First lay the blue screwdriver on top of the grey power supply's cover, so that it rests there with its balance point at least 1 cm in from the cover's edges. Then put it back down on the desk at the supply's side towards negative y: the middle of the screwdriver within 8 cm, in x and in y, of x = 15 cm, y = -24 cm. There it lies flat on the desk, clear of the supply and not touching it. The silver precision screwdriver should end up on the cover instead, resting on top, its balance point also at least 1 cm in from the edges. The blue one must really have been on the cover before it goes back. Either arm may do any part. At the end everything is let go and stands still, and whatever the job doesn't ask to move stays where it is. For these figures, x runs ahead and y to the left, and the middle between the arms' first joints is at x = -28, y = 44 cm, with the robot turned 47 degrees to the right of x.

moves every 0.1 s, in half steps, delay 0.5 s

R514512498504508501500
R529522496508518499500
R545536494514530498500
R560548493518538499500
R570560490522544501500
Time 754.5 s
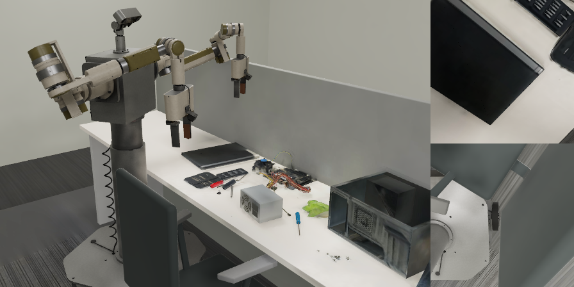C520 R468629605503600500465501406085 L525633780500600499463499407084

R578566489524548501500
R581568488524550500500
R578568491524550500500
R578566489524550500500
R580566490524550500500
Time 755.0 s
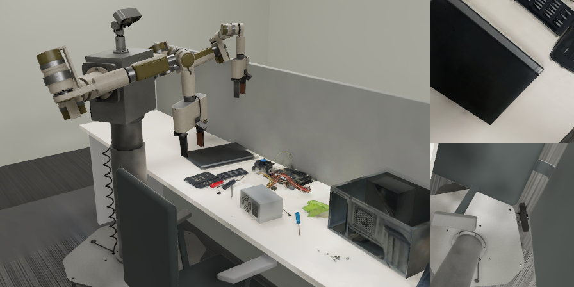C520 R482640604505599513441514421085 L525633780500600499463499407084

R580568490524550500500
R581568488524548500500
R579568487524548501500
R579566487524550501500
R580566490524550500500
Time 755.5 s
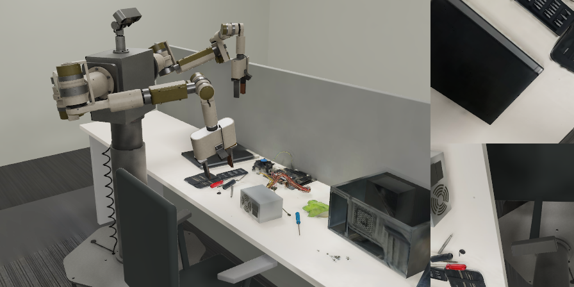C520 R504658601517594530412528462085 L525633780500600499463499407084

R582568490524550500500
R584576492524550501495
R585578496524548500495
R582582506522542499500
R579586512518538501500
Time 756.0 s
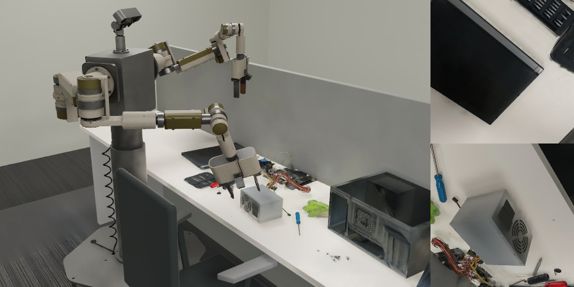C520 R527676599534585540406531513085 L525633780500600499463499407084

R568578520512528500500
R553572524510518501500
R540558528506510501500
R533548523
R523534520
